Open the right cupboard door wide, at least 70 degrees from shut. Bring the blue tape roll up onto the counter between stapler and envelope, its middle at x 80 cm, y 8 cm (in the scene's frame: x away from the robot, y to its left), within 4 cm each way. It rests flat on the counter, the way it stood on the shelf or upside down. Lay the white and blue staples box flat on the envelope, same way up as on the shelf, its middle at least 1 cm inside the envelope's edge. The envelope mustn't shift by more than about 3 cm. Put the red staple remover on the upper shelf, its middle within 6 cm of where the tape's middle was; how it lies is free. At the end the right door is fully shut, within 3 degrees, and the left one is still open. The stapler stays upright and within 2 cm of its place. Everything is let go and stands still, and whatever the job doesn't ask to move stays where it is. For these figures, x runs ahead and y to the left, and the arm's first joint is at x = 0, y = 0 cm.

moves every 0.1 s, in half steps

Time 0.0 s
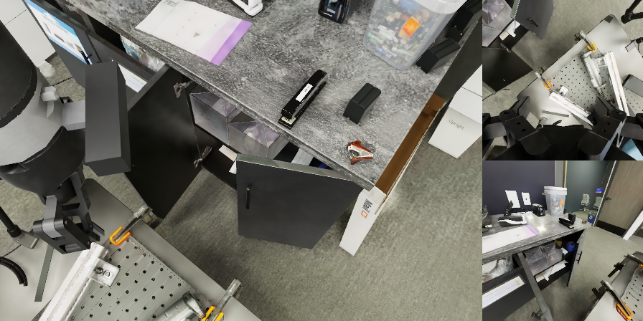C565 R457598284501600499519499402085

R507502504
R526510518501502498500
R551524539500504494500
R576538559500506492500
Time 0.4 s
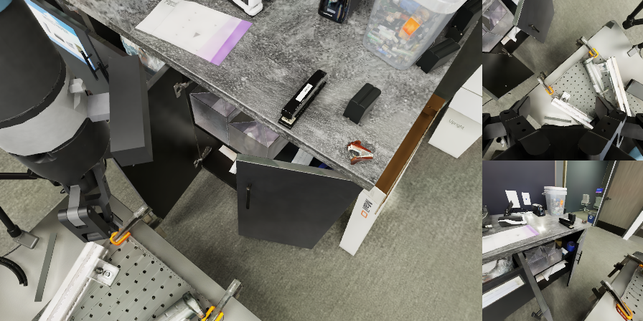C565 R463600288503600500518499402085

R596554577501506490500
R607572593501508490500
R612590607502510488500
R611608617502510486500
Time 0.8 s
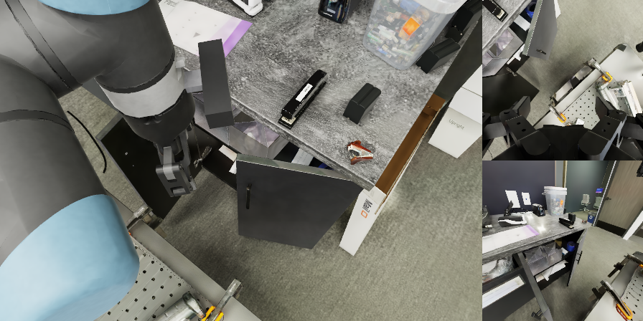C565 R483613306511599500512499401085

R604622624503510484500
R591636626505512485500
R577646624507512485500
R561650615507512485500
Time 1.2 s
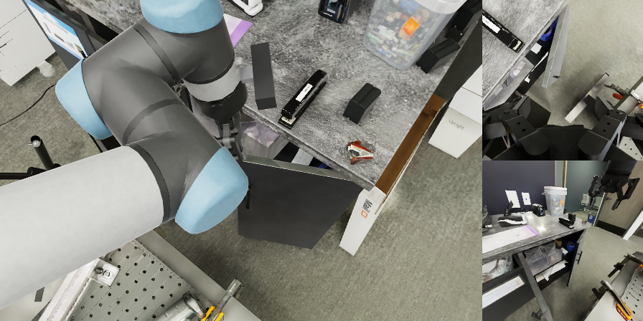C565 R500638329521598503505502400085

R545648606506510487500
R530642593508510488500
R517630576507508490500
R507610559507508492500
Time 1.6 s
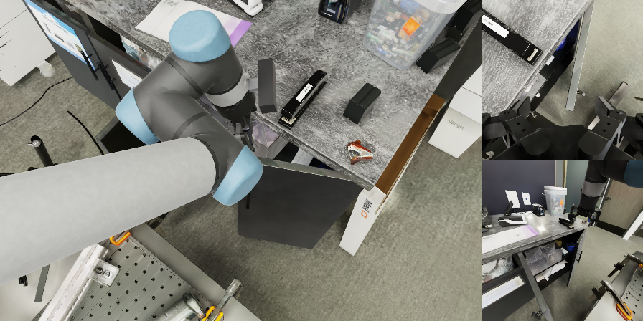C565 R506663345530595506499507400085

R500586542504506495500
R499554525
R497526510
R498508501
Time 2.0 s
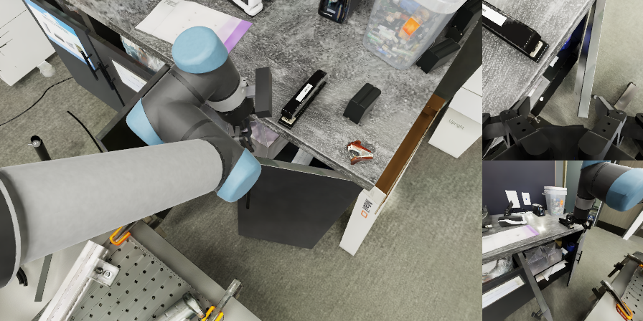C565 R506671350532595507497509400085

R496504499
R496504499
R496504499
R496504499
R498504499
R498504499
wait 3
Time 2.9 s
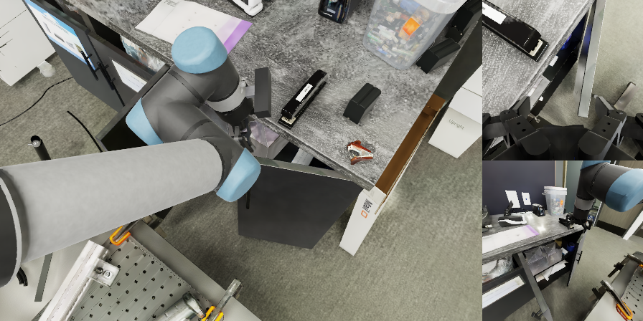C565 R506671350531595507497508400085

R500514500500500500460
R500526500500500500460
R500534500500500500460
R500532500500500500460
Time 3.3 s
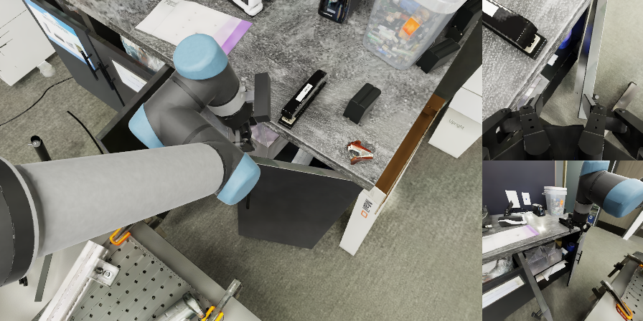C565 R506676350531595507497508400050

R500530500500500500460
R500530500500500500460
R500532500500500500466
R500534500500500500482
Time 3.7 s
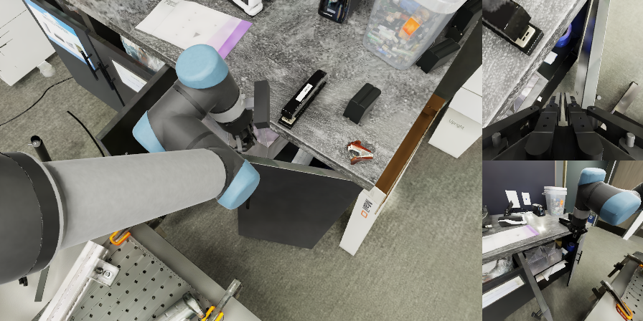C565 R506681350531595507497508400004

R500534500500500500494
R500532500
R500532500
R500532500
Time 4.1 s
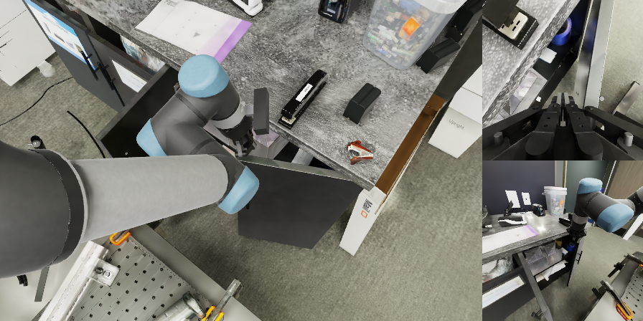C565 R506687350531595507497508400001

R500532500
R500532500
R501530498
R499520491
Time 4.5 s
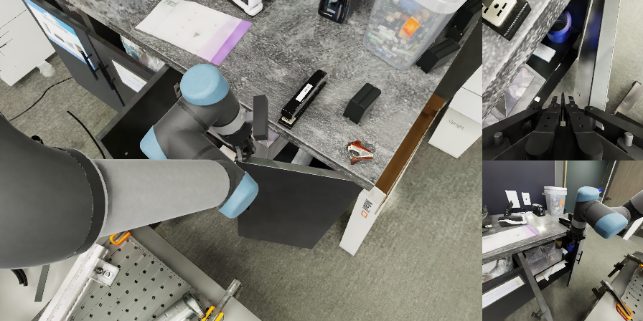C565 R506692350531595507497508400001

R500500500
R500500500
R504486514
R503492509
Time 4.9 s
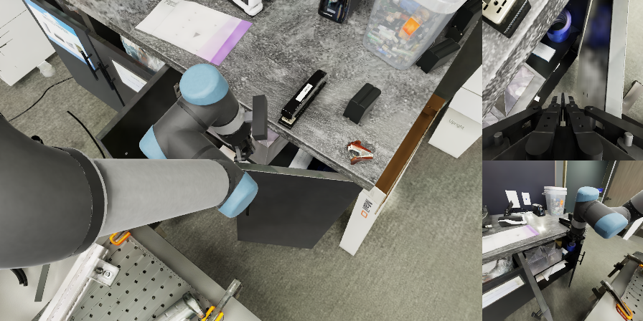C565 R506692350531595507497508400001

R503492509
hold
hold
R502496501
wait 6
R499502489
R499506477
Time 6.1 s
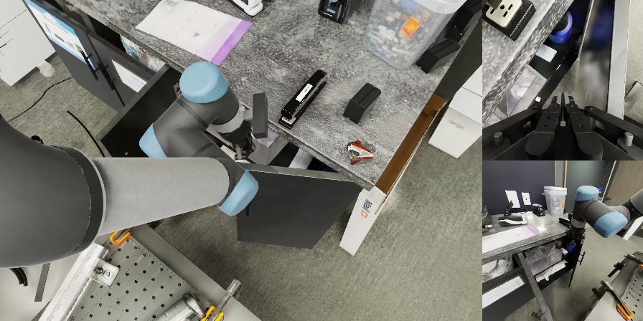C565 R506692350531595507497508400001

R497510468498498499499
R497510468
R496510474
R498506479
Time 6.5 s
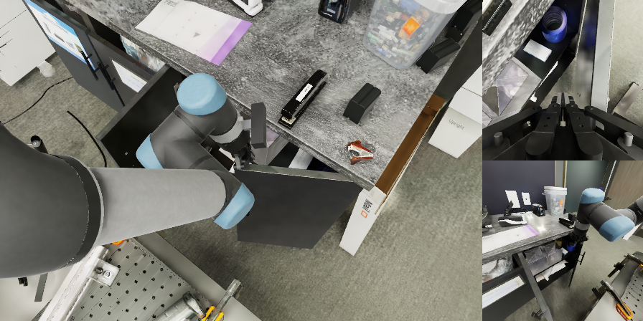C565 R505693345532595507498508400001

R497504482
R499502483501500498499
R499502483
R499502483
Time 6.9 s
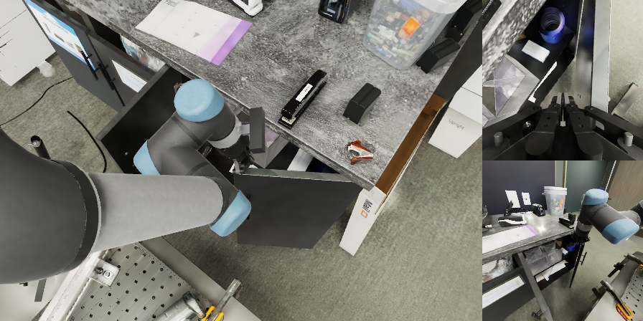C565 R505693343533594507498508400001

R499502483
R498502480498500499499
R498502479
R498502472498498499499
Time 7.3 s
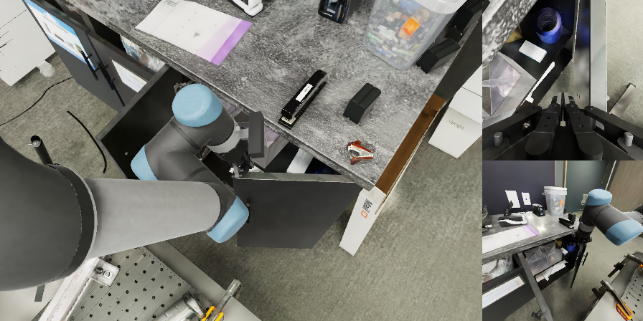C565 R504693339533594507498507400001

R500502466499498498499
R500502465
R500502465
R501502471498500499499
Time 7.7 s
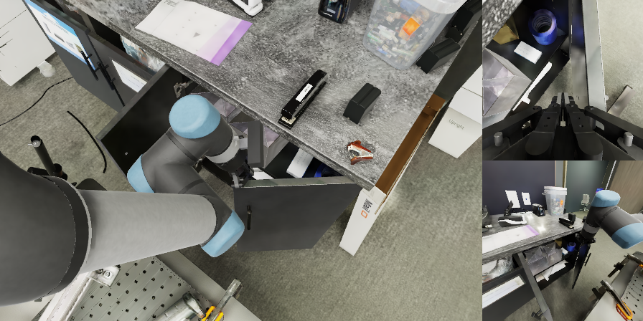C565 R505693334534594506499507400001

R501502471
R501502469497498497499
R503504463
R503504463
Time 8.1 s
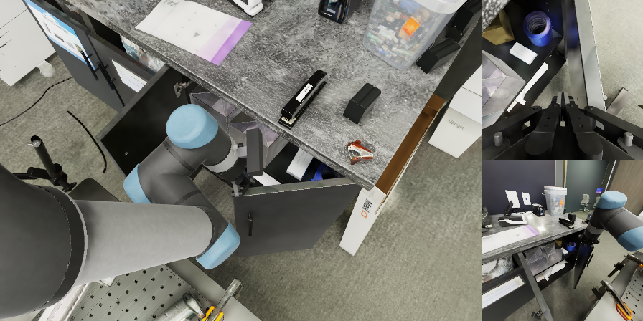C565 R505694329536593506500506400001

R502502465499500498499
R502502465
R504502466
R507502464498498499499
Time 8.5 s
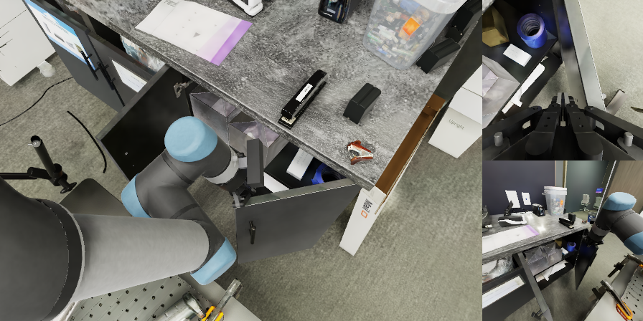C565 R506694323537593505501505400001

R507502464
R507502464497498497499
R506502466
R508502467
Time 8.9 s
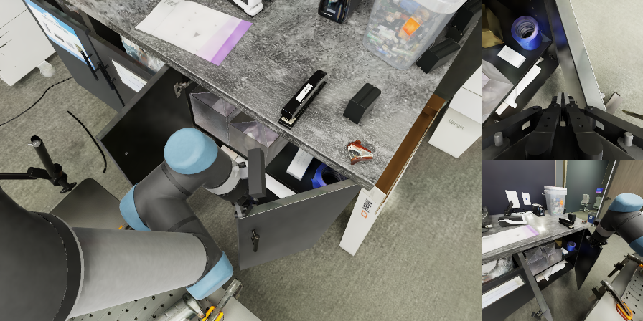C565 R507694317539592505502504400001

R510502466499500498499
R510502466
R508502467499498498499
R510504467
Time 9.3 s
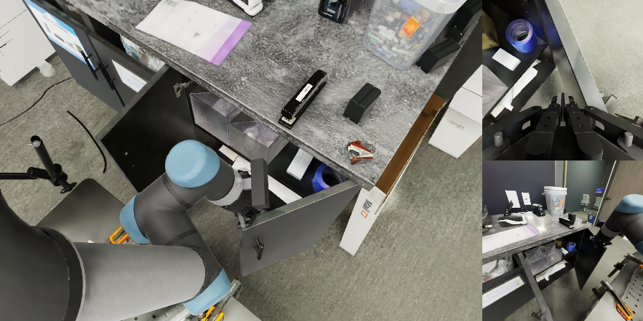C565 R509694312540592504503504400001

R510504466499498498499
R512504466
R510502466
R512504468498500499499
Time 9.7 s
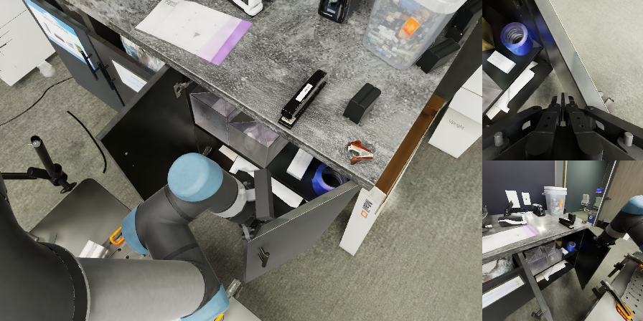C565 R511694306541591504503503400001

R512504468
R514504469499498498499
R514506467
R514506469
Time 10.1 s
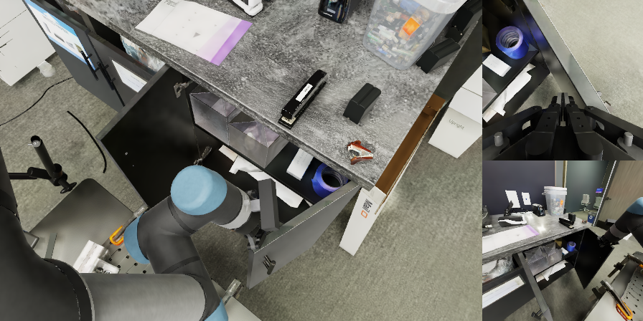C565 R514693301543590504504503400001

R512506468498500499499
R513506471
R516506469499498498499
R518508470
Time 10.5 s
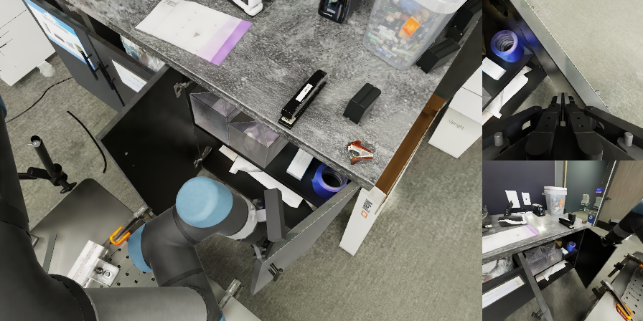C565 R517693296545589504505502400001

R516508469
R515510471
R514510473498498499499
R518508474
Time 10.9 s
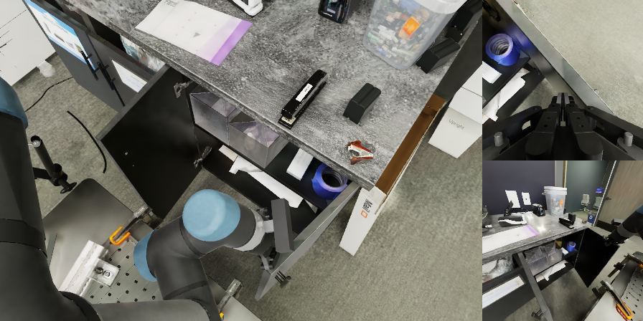C565 R521693291546589504506502400001

R518508474
R519508472498500499499
R518508474
R520508475
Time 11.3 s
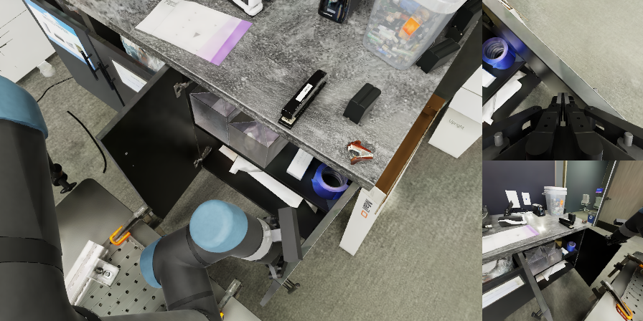C565 R525693287547588504506501400001

R522508475500498500499
R524508476
R524508476499498498499
R523508478
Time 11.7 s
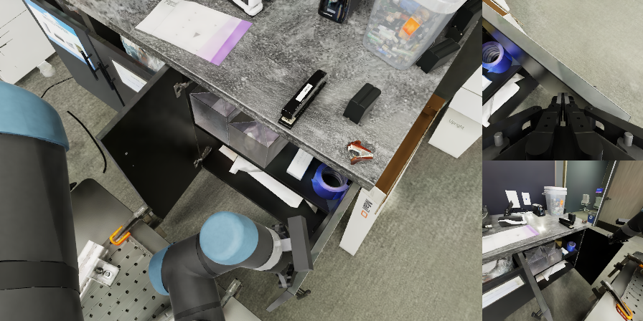C565 R530693283548588504508501400001

R523508480
R525508480
R518508482
R515508486500500500499
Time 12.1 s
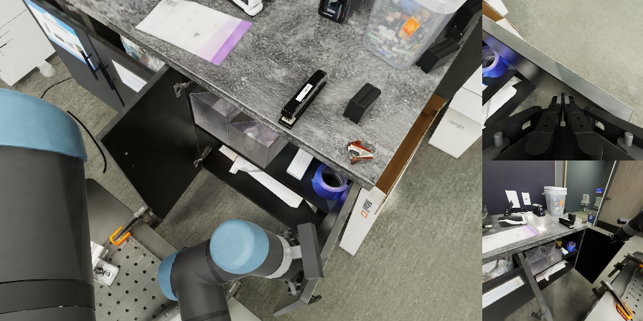C565 R534693280549587504508501400001

R512508489
R514508490498498499499
R511508491
R509508490
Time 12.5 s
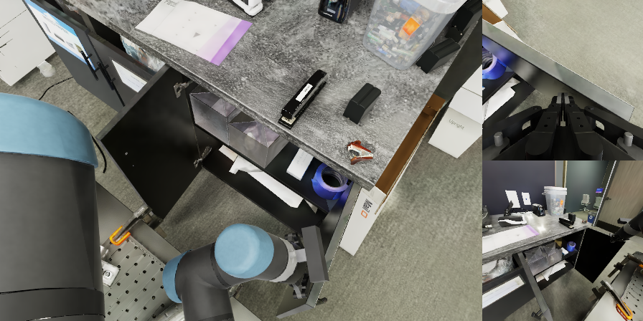C565 R536693279549587504509500400001

R509506492
R509508492
R508508494
R504508495
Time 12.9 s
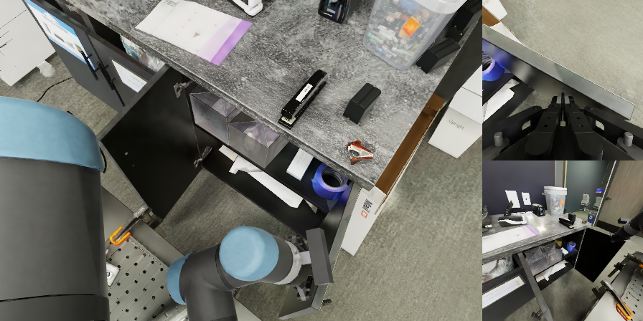C565 R538693278549587504508500400001

R504506495500500500499
R493500502500500500518
R484492510500500500518
R476488516499500502518
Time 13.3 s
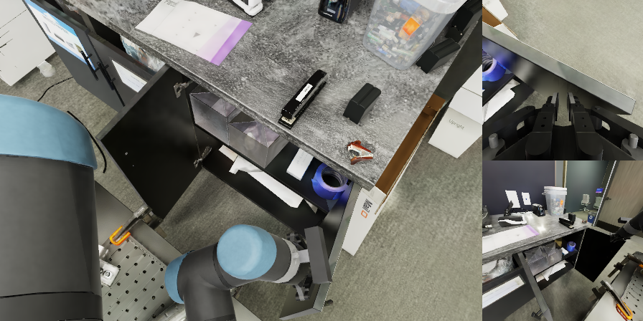C565 R537692279550587504509500400016

R478486516499500502506
R484490512
R484486510500500500534
R484482510500500500534
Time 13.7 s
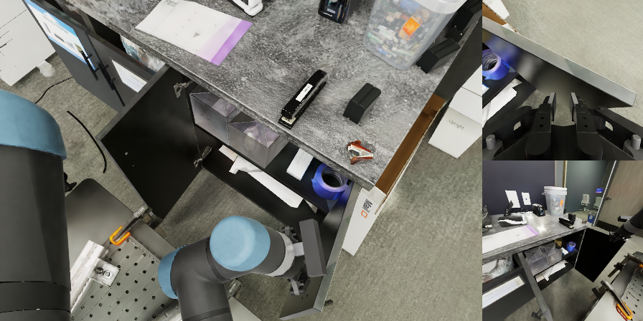C565 R534689281550587504508500400026

R483476514500500500534
R483476516499500502522
R486484510499500502509
R490494505
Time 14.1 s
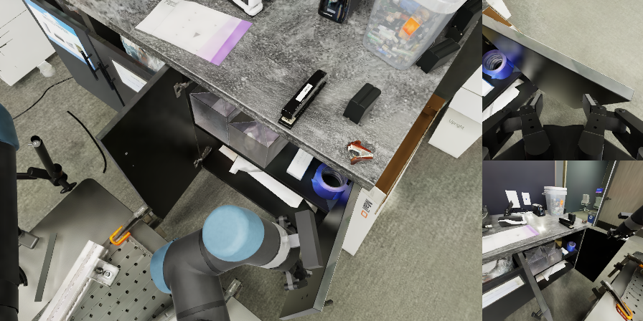C565 R532685283550587504508500400054

R496502501
R496504501
R496504501
R496502501
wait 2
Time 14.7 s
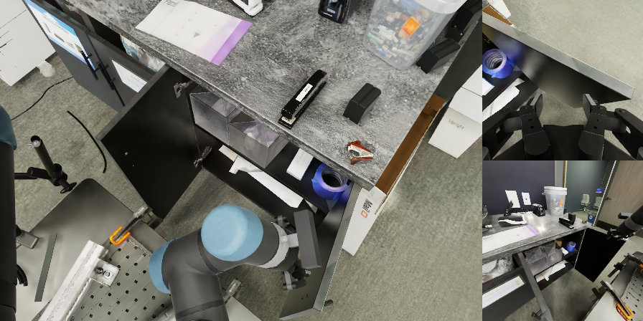C565 R532685283549587504508500400054

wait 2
R503510511
R512534543496502499500
R518570591490504497500
R514606638485506495500
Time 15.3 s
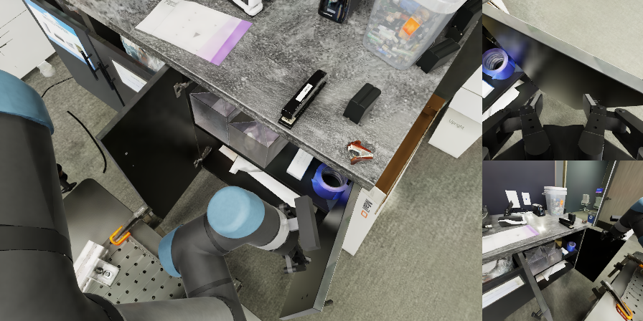C565 R534693294551586500507496400054

R496632670482506490500
R471648686481504486500
R444652684483502480500
R425644663487502479500
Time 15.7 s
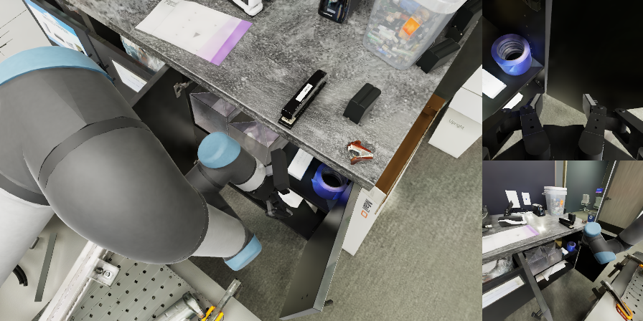C565 R528719327559580489503484401054

R424618625491502481500
R445578577495500488500
R473536534
R493512508
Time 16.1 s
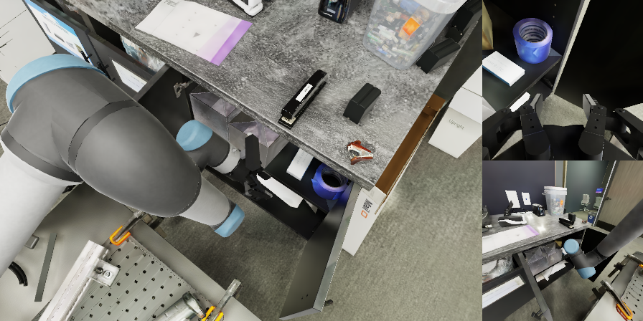C565 R519731340564575487502481402054

R500504500
R501504498
R501504498
R501504498
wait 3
R512508508502498501500
R543522532506494500500
R582538561513488498500
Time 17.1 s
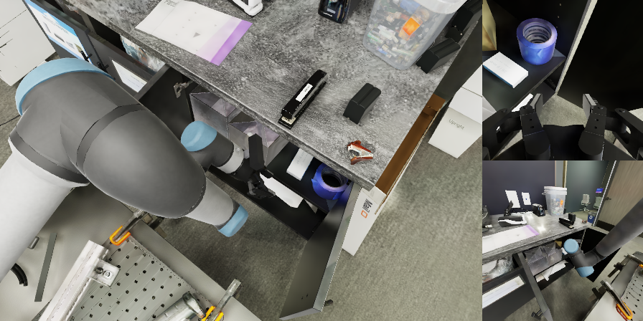C565 R523734344565576490504484401054

R619550582518482495500
R642556589519476491500
R652554586521472487500
R645546572517472484500
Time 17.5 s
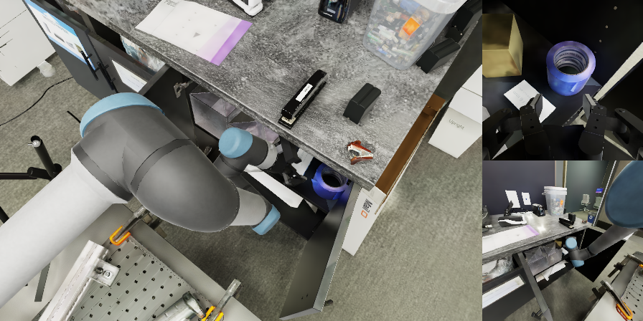C565 R549744360569572510519496402054

R628534554515474484500
R600524537511480485500
R563514519507486490500
R527506506504494495500
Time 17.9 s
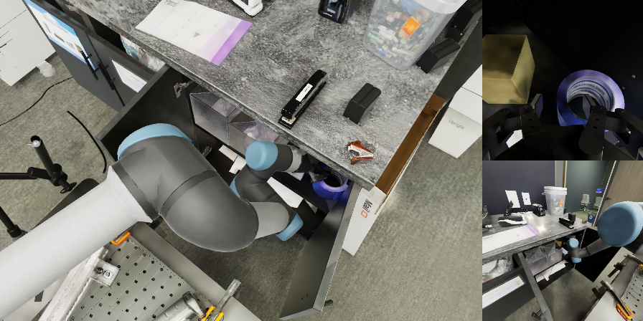C565 R565748367573565523531500405054

R506502500
hold
hold
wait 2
R509508499
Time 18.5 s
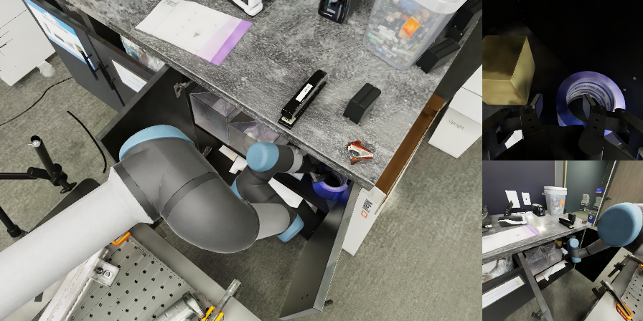C565 R566748367573564524531500405054

R517516499
R521520500
R518522501
R518524503
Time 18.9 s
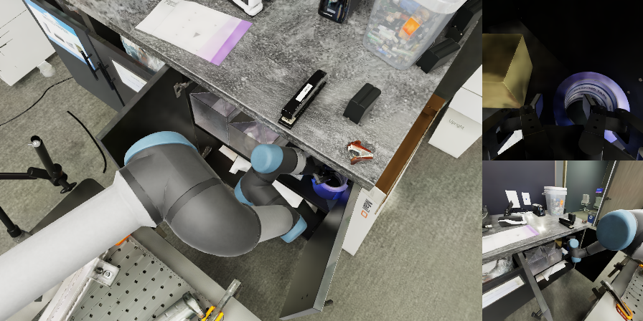C565 R569751367573564524531501405054

R516526503
R515526505
R515528505
R517528505
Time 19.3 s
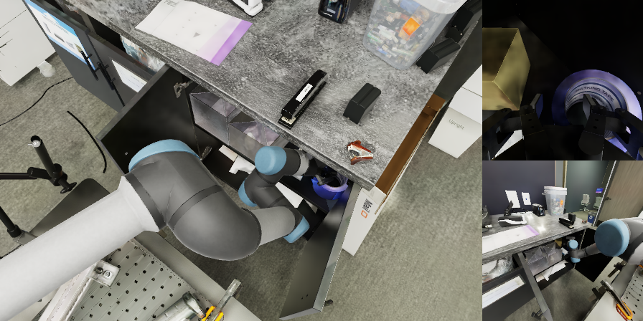C565 R572756368573564524531501405054

R514524502
R508512500498500499460
R502504499498500499460
R499504498498500501460
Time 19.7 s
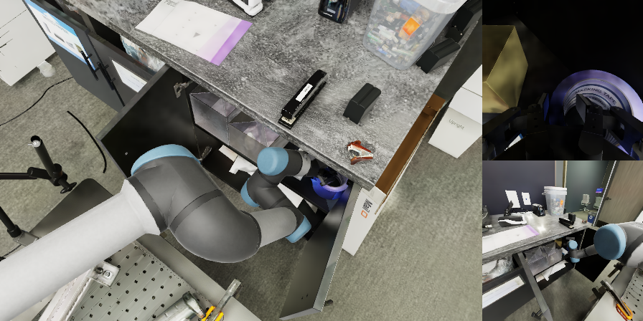C565 R574758368573564524531500405035

R498504499499500502461
R498504499499500502470
R498504499499500502470
R498504499499500502470
R498504499
R498504499
R498504499
R498504499
R492494498
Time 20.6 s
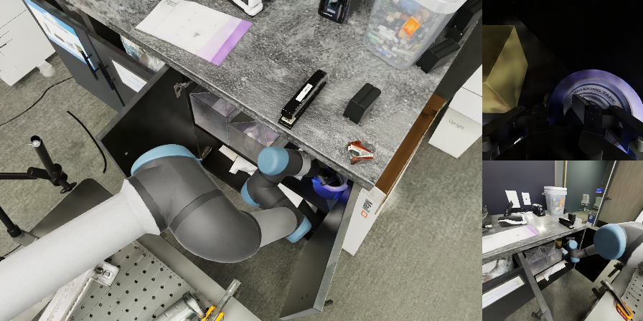C565 R574758368573564523530500405030

R486484498
R484478497
R485472500500500500472
R487466500501500498473
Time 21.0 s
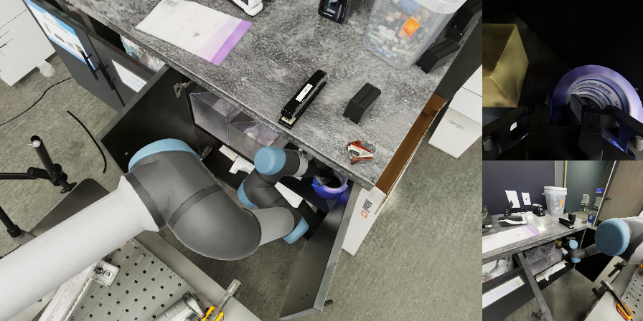C565 R570756367572565523530500405026

R489462503501500498474
R491458503502500499475
R491456503
R493458504
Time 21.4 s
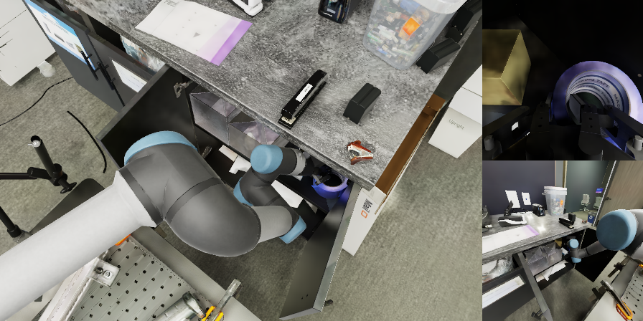C565 R568751366572565523530500405024

R496470505
R500480506
R502484507
R504484507
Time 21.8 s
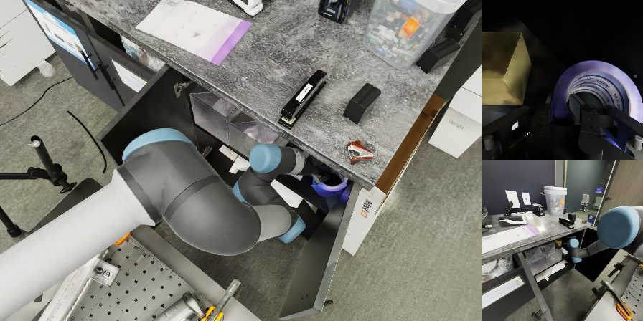C565 R567750366572565523530500405024

R504484507
R502488507
R501492504
R499496502
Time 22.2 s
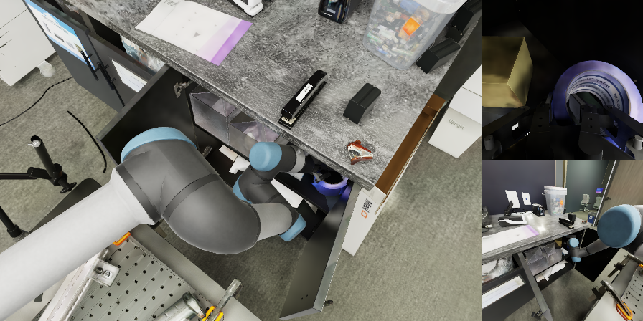C565 R568748367573565523530500405024

hold
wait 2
R492498500500502500490
R466492496498510501490
R431484487496520505490
